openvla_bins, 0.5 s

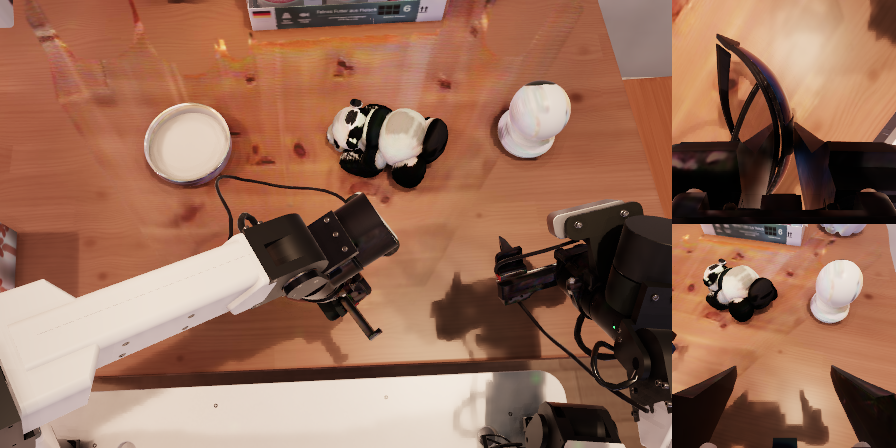R 234 13 669, -18 -42 89, 96 -26 8, 86. L 4 74 729, 20 17 97, 59 76 -26, 13. Camera 789, -1 -32 -95

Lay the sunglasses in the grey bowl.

128 128 128 128 128 128 255 104 104 130 128 127 125 0
